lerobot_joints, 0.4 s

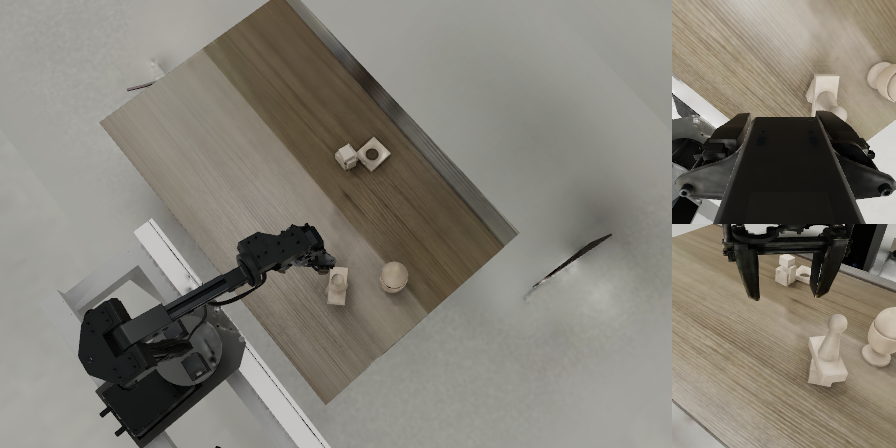R joints -8 -16 30 1 75 -52, 221 -30 142, 2 1 -100, 69 -73 1, 50. Camera 95 -251 1396, 16 18 -97, 75 -66 0
{"j1.pos": -8.2, "j2.pos": -16.4, "j3.pos": 30.0, "j4.pos": 1.1, "j5.pos": 75.0, "j6.pos": -52.2, "grip.pos": 98}

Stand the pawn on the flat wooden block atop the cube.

{"j1.pos": -7.6, "j2.pos": -16.8, "j3.pos": 29.9, "j4.pos": 1.0, "j5.pos": 75.7, "j6.pos": -52.1, "grip.pos": 99}
